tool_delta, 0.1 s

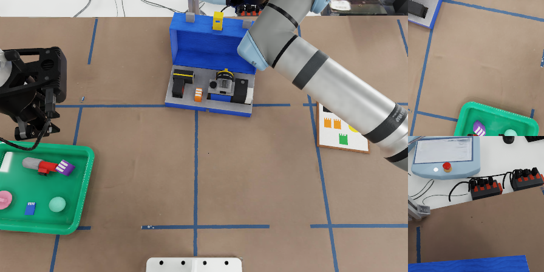R 133 590 607, 6 92 38, 98 1 -19, 73. L -305 488 212, 0 100 0, 17 0 -98, 30. Camera 821, 0 94 35, 100 0 0

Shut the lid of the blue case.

R508499497500502495499 L500500500500500500499
